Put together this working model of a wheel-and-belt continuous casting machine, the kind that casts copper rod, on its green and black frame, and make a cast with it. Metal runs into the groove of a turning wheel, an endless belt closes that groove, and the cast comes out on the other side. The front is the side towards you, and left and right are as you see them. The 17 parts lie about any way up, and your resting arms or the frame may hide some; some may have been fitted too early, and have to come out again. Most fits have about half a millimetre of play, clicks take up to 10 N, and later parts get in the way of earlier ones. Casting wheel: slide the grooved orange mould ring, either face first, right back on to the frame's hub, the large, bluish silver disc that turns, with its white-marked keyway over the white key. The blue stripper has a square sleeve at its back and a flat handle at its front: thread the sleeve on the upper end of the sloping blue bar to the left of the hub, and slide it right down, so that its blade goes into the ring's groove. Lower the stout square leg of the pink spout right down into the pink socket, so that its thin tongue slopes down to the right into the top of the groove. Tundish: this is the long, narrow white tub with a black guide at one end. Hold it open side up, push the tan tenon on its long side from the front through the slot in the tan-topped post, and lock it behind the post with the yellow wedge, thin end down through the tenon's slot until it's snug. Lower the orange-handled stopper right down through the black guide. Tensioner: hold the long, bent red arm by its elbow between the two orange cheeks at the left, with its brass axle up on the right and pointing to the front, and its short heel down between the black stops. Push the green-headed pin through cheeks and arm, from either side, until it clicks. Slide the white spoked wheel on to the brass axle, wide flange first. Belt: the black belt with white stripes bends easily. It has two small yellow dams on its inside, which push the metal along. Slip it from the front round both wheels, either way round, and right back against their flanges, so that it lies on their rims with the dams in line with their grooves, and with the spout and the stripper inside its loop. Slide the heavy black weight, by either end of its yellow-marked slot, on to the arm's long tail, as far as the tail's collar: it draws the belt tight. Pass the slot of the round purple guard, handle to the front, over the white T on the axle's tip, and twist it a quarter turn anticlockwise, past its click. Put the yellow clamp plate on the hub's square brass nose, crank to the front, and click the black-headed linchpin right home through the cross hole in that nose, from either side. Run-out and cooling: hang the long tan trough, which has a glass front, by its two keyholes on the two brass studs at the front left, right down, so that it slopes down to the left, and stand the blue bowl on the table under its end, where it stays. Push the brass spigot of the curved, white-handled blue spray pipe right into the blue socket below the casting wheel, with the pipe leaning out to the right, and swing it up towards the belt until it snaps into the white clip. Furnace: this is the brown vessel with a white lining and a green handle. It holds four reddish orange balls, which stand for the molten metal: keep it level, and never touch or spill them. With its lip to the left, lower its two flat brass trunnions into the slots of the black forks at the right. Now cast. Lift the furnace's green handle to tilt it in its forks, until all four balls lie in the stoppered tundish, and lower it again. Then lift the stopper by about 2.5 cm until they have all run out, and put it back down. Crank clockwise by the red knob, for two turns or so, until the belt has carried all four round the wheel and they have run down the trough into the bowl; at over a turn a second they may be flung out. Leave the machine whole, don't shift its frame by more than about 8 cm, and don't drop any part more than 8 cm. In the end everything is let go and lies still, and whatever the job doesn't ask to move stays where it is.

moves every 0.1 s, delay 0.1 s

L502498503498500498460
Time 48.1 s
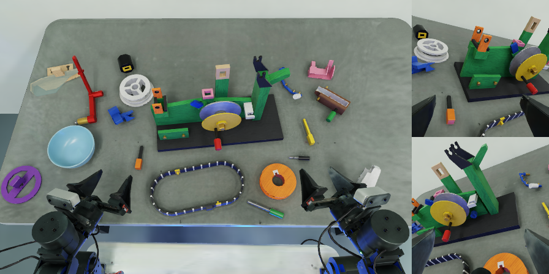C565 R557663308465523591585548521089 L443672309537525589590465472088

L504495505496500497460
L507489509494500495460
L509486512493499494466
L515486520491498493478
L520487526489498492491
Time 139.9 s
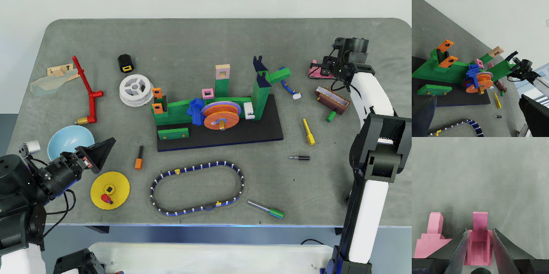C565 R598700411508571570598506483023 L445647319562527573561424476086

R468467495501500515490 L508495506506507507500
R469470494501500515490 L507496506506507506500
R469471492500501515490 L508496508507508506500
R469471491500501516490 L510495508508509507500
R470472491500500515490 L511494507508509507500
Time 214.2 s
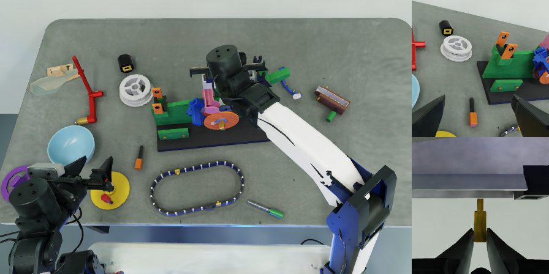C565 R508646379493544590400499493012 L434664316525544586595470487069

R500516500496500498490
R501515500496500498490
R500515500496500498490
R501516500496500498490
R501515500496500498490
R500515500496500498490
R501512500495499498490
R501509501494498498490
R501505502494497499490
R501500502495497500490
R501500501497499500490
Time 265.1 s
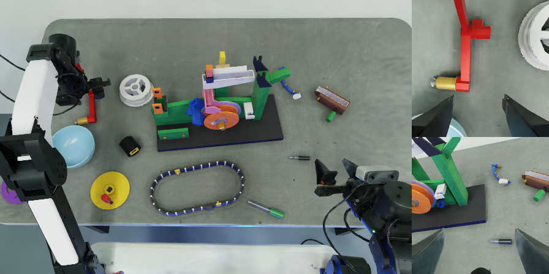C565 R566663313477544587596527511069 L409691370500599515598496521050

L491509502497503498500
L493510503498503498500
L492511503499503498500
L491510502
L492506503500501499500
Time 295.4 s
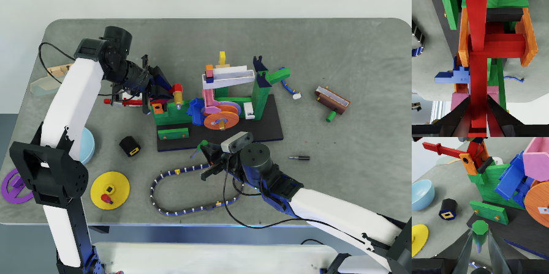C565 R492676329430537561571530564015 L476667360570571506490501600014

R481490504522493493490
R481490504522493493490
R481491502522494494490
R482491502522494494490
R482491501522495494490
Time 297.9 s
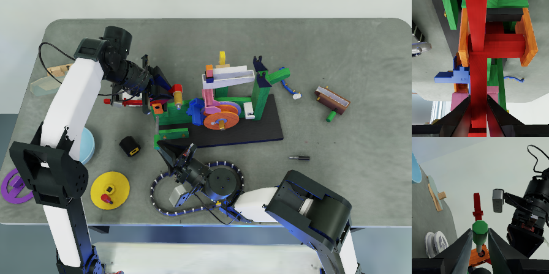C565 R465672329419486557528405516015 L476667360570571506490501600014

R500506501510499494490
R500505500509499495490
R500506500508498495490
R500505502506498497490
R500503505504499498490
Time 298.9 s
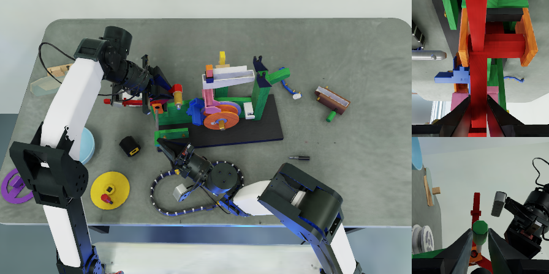C565 R465674331418484554520402501015 L476667360570571506490501600014

R500504499
R500504499
R500504499
R500504499
R500504499
R500504500
R500503500
R500502500
hold
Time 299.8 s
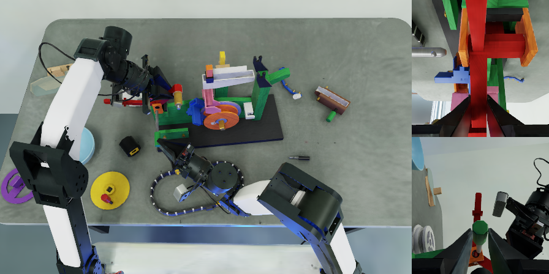C565 R465674331417484554520402502015 L476667360570571506490501600014

hold
R500503502
R500504504
R500503506
R500500506
R500500503
hold
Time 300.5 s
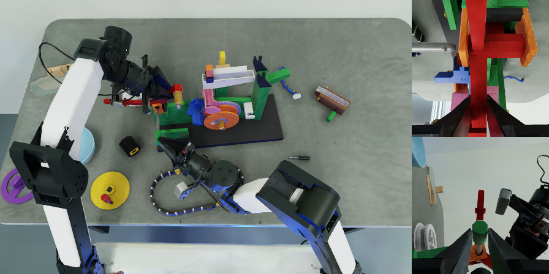C565 R466676333417485554519402502015 L476667360570571506490501600014

hold
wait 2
R499499502
R499499505
R500499507
R500501508
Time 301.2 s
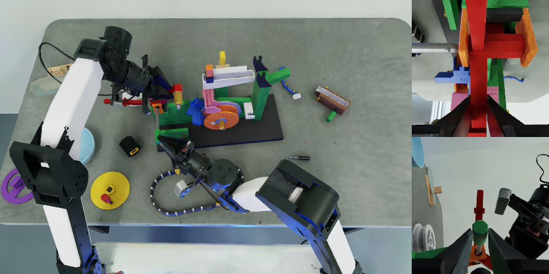C565 R465675335417484554520402502015 L476667360570571506490501600014

R499501506
R500501506500501500490
R501500507
R501500507499502500490
R502500509
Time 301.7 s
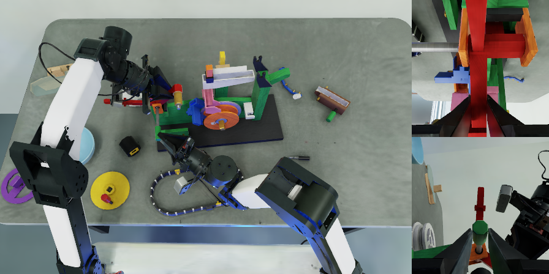C565 R465676336417484554520402502015 L476667360570571506490501600014

R503500510499503500490
R504501511499504500490
R505501513499505500490
R506501515499506500490
R507501516499506500490
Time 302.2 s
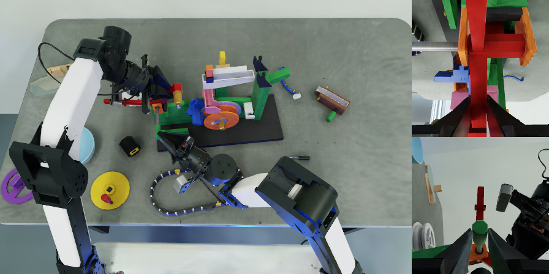C565 R465676337417484553520402502015 L476667360570571506490501600014

R508501519499507500490
R510501522498508500490
R511501523498509500490
R512501522498509499490
R512502522498510499490
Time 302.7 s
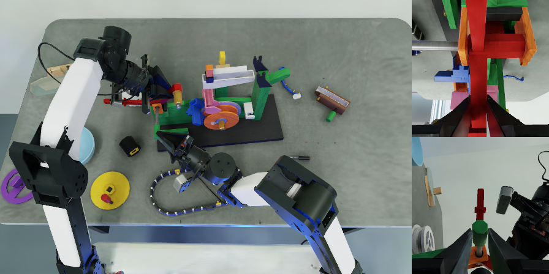C565 R464675338416484552520402503015 L476667360570571506490501600014

R512502519499510500490
R512502519499510500490
R513502518499510500490
R513502518499510500490
R513501518499510500490
R513501518499510500490
R513502518499510500490
R512502518499510500490
R513502518499510500490
R513501518499510500490
R513501518499510500490
R513502518499510500490
R513502518499510500490
R513501518499510500490
R513501518499510500490
R513502518499510500490
R513501518499510500490
R513501518499510500490
R513502518499510500490
R512502518499510500490
R512501518499510500490
R513501518499510500490
R513502518499510500490
R515502520499511500490
R517502523498512500490
R517502523498513500490
R517502523498513500490
R517502523498513500490
R517502523498512500490
R517502523498513500490
R516502522498512500490
R516502522498512500490
R516502522498512500490
R516502522498512500490
R516502522498512500490
R516502522498512500490
R518500525499513500490
R519498528499515501490
R519498528499515501490
R519498527499514501490
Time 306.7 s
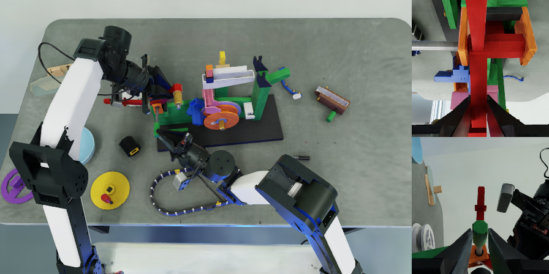C565 R464675339416485553520402503015 L476667360570571506490501600014

R519498526499514501490
R519498526499514501490
R519498525499514501490
R519498525499514501490
R519498525499514501490
R518498525499514501490
R518498524499514501490
R518498524499514501490
R518498524500514501490 L500500500500500500514
R518498524500514501490 L500500500500500500514
R518498524500514502490 L501499500500500500512
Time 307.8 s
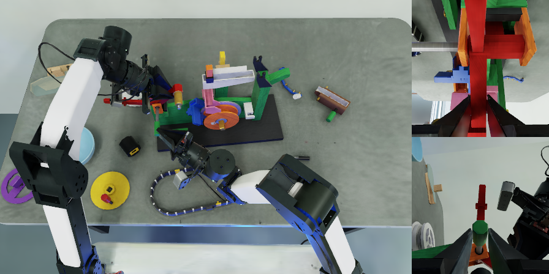C565 R464675339417485553519402503015 L476667361568573507490501599025

R518498524500514502490 L502498499
R516498525500512501490 L502498499
R515498527500511501490 L502498500
R513498527500509501490 L502498499
R511498526500508501490 L502498499
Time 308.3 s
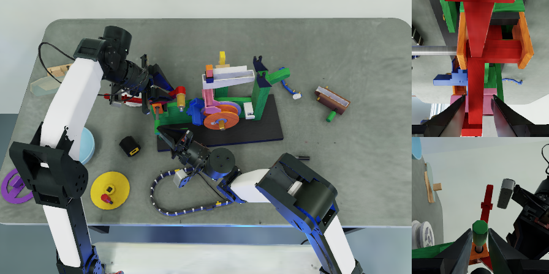C565 R464675342417485553519402503015 L476667361568573507490501599027

R509498523500506501490 L502498499
R507499521500505501490 L502498499
R506499519500504501490 L502498499
R504499517500503501490 L502498499
R503499515500502500490 L502498499
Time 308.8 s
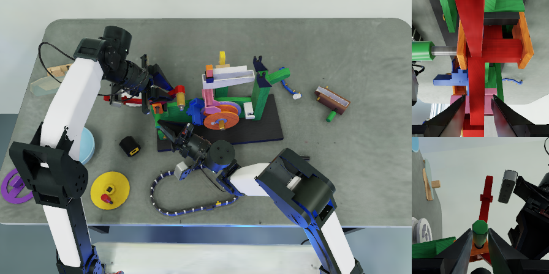C565 R464676346416484553520402502015 L476667361568573507490501599027

R502499514500501500490 L502498499
R500499512500500500490 L502498499
R499499510501499500490
R499500507
R500500505
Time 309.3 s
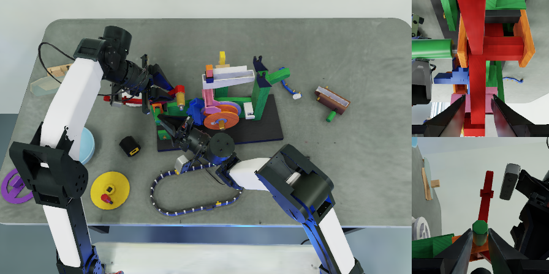C565 R464676350415484551519402502015 L476667361569572506490501600027

R500499503
R500499502
R500499502
R500499502
R500500502
R500500502
R503500507500503500490
R505500512499504500490
R505500512499505500490
R507500513499506501490
R509500514499507501490
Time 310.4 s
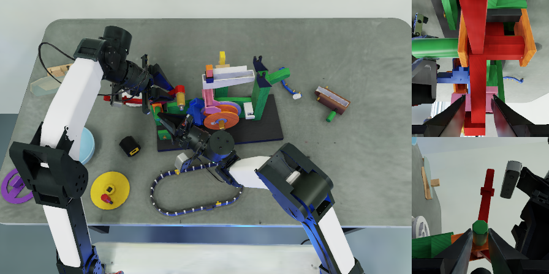C565 R464676351415485551519402503015 L476667360569572506490501600027

R511500516499508501490
R512501519499509500490
R514501521499510501490
R516501523498511501490
R516501523498511500490
R515501523498511500490
R515501523498511500490
R516501523498511500490
R516501523498511500490
R515501523498511500490
R515501523498511500490
R515501523498511500490
R516501523498511500490
R516501523498511500490
R515501523498511500490
R512501518499509500490
R510501514499507500490
R508500512499506500490
R507500510499505500490
R505500507499504500490
R504500505499502500490
R502500503500501500490
R501500501
R501499501500501500515
R501499502500501500515
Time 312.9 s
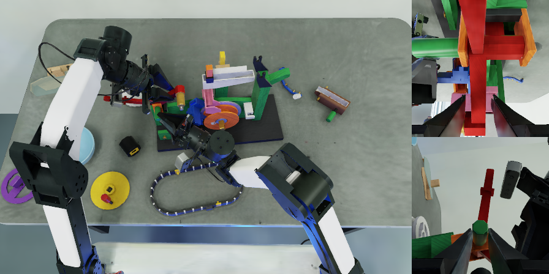C565 R464676351415485551519402503016 L476667360569572506490501600027

R501500501500501500512
R497500496
R497499496
R497499496
R497500496
R497500495
R497499496
R497500496
R497500496
R497500495
R497499495
R497500496
R497500496
R497499495
R497500496
R497500496
R497500495
R497499495
R497499496
R497500496
R497500496
R497500496
R497500495
R497500495
R497499496
R497499496
R497500496
R497500496
R497500496
R497500496
R504501491 L494494500
R511503487 L488488499
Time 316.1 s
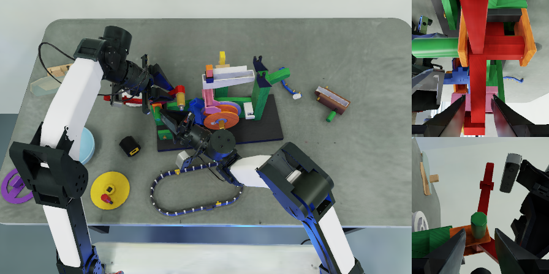C565 R466676352416485553519402503028 L476666360569572506490501600027

R518496479499500503540 L479486506499497500509
R521489474499502505540 L473490513499494500509
R518479470498505508528 L471499521498491500505
R514475469497506509509 L473505526498490500500
R512474470495507510500 L474508528497489500500
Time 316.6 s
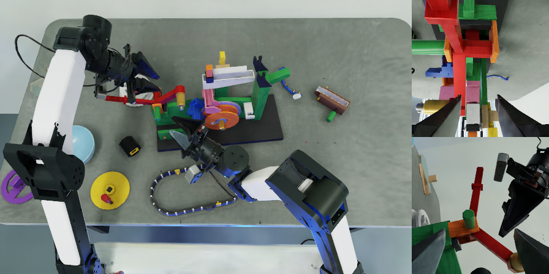C565 R474671340420481557526403504069 L465662368569571513480501598035

R517477479493508510500 L474511528497488500500
R521479486491507509500 L472513527498488501500
R523480491491507509500 L471515528498487501500
R514488494494504506500 L481511519499491501500
R515495505491503504500 L481514517498492503500
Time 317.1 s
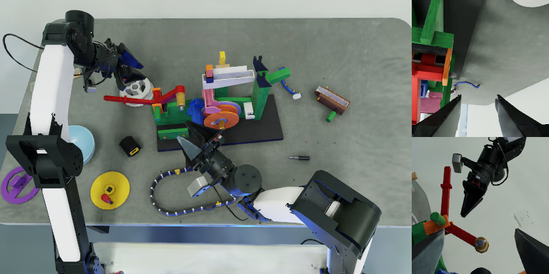C565 R482661333430477568540409510069 L453667380566572523463504593035

R521496515488502503500 L477518519498491504500
R527492521486503504500 L471524522497490505500
R516497512490501502500 L477517516498492504500
R515500508490500502500 L479518514498493505500
R520499509488500503500 L478521515498492506500
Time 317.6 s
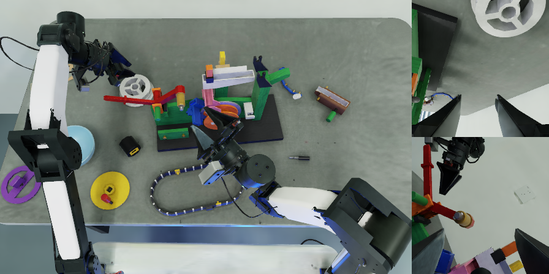C565 R492658339435485574544413522069 L445673387559576528453504588035

R528495514486502505500 L472528518497491507500
R517498508490500503500 L478521513498493505500
R517501506490500503500 L479521511498493505500
R522500506488501504500 L477525513498492506500
R528496507487502505500 L476530514497492507500
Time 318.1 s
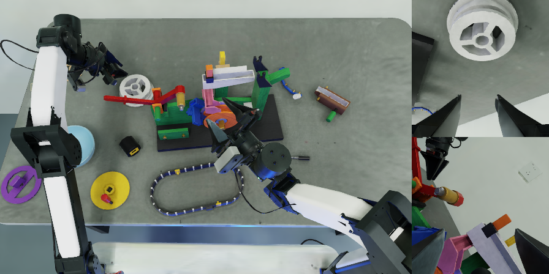C565 R504656345440494580552421533069 L436682393550581532444502583035

R531498505485503506500 L475530513497492507500
R533500503484503507500 L475525511498492506500
R526501501487502506500 L481518509499494505500
R526502498486503507500 L491517507499496503500
R530502496485504508500 L499517506
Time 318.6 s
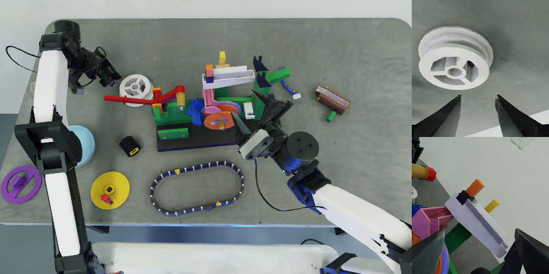C565 R519654347446504584562434543069 L427692397540585534436500577035

R525502497488503507500 L501514505
R524503494487503508500 L500510503
R529504491485504509500 L499507502
R522502492489503508500 L498505501
R522504490489504509500 L498504501
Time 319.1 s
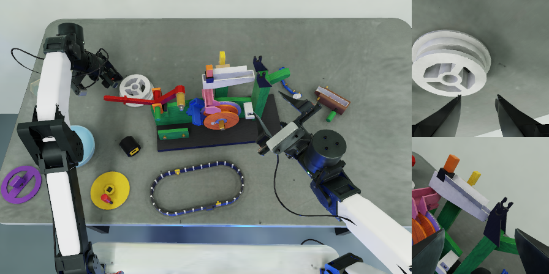C565 R534653345454513588574451546069 L428695398540585534435500576035

R527505486486505510500 L498504501
R520502490490504508500 L498505500
R518504487489504509500 L498505500
R524505483487506511500 L498505500
R529505478486508513500 L498504500
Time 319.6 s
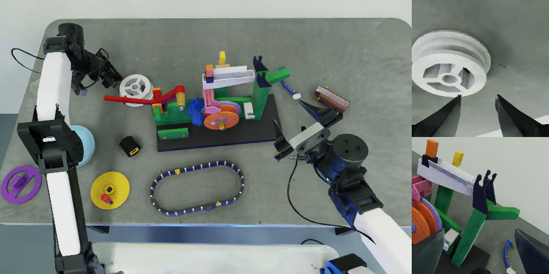C565 R546654339461522589585471544069 L428695398540585534435500576035

R527509476485508514500 L498504500
R524510474485508514500 L498504500
R523510473486509515500 L498503501
R520511472486509515500 L498503501
R517511472487509515500 L498503500
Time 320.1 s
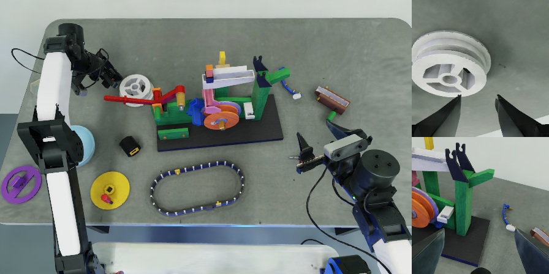C565 R559658328471534589595498532069 L428694398540585534435500576035

R509508481492505510500 L498505500
R506507483493504509500 L498505500
R506506483494505509500 L498504500
R506505482494505509500 L498504500
R503504488496503506500 L498504500
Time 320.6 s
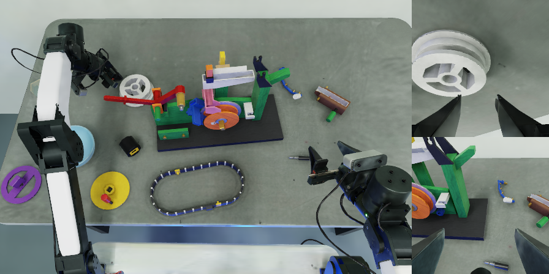C565 R564661320475540588597516520069 L428695398540585534435500576035

R501503490497502505500 L498504500
R501502491498501505500 L498504500
R501501491498501504500 L498504500
R500501491498501504500 L499503500
R499500492499501503500 L499502501
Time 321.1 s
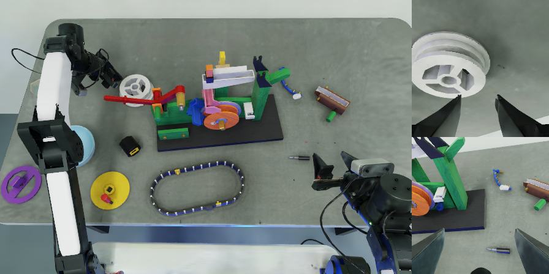C565 R566663316477544587596523514069 L428695398539585534435500576035

R500500493499501504500 L499502500
R501501493499501504500
R500501494499501503500
R497499496
R497498498
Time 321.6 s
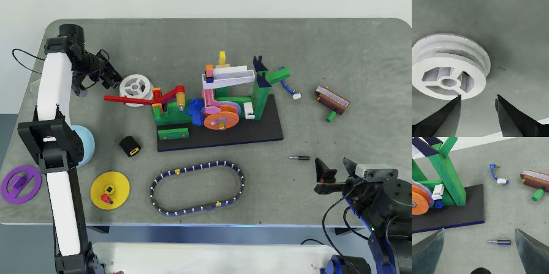C565 R566664314478545586595528510069 L428696398539586534435500576035

R498497499
R499497499
R498497499
R498497499
R498497499
R499497499
R499497499
R498497499
R498497499
